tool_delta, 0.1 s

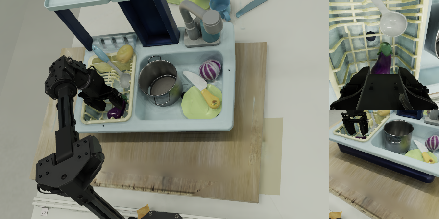R -351 722 347, 22 97 -14, 97 -23 -10, 46. Camera 814, -26 88 39, 96 28 0

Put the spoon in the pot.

R531508459505524476490
